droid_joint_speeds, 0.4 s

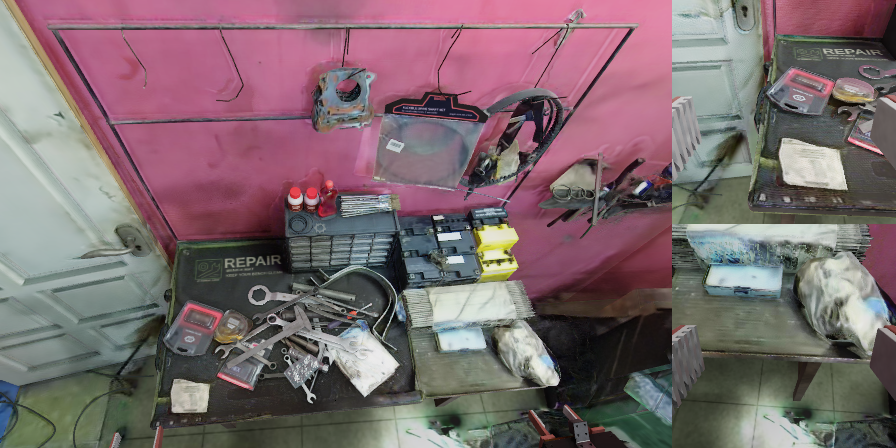R joints 67 -69 -69 -136 27 63 2, 368 -417 187, 80 -3 -60, -1 -100 3, 70. L joints -50 -89 106 -141 27 34 -19, 443 400 194, 94 -1 -34, 0 -100 2, 70. Torso joints 617. Base. Camera 321 97 1045, 55 -14 -83, -15 -99 6

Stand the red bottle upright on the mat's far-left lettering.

[0.00, 0.00, 0.00, 0.00, 0.00, 0.00, 0.00, 0.00, 0.00, 0.00, 0.00, 0.00, 0.00, 0.00, 0.00, 0.00, 0.000, 0.048, -0.005, -0.008]
